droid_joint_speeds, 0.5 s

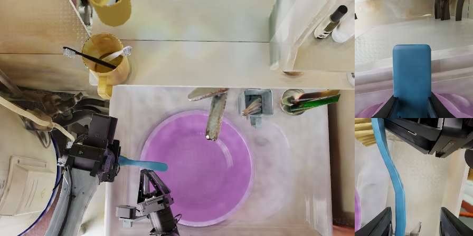R joints 59 116 38 80 39 -102, 321 80 133, 94 34 2, -8 17 98, 46. L joints -11 108 84 -61 0 -94, 361 182 82, 8 -1 -100, 99 -12 8, 25. Camera 290 -2 1139, 17 1 -99, 1 -100 -1

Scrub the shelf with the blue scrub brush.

[-0.08, 0.03, 0.10, -0.10, -0.13, 0.01, 0.54, 0.00, 0.00, 0.00, 0.00, 0.00, 0.00, 1.00]
